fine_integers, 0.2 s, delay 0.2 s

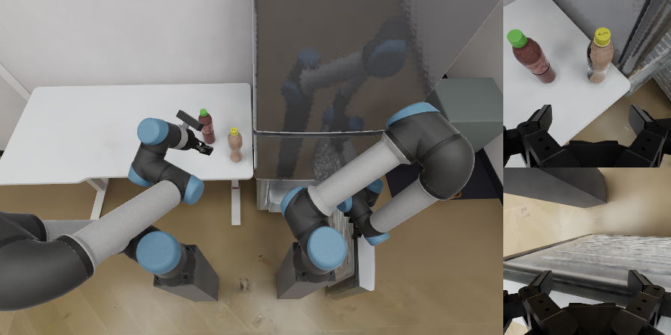R 169 -486 313, -35 6 -93, 92 -14 -35, 85. L 394 151 698, 42 -32 -85, -62 -78 -1, 85. Camera -191 -20 1560, 49 -1 -87, -2 -100 0
16916,-48634,31278,-21617,-18495,3357,8492,39388,15076,69828,27044,-9515,7827,8499

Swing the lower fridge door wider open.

16381,-51536,31281,-20811,-19701,3363,8494,40490,13325,67806,26527,-9130,8898,8500
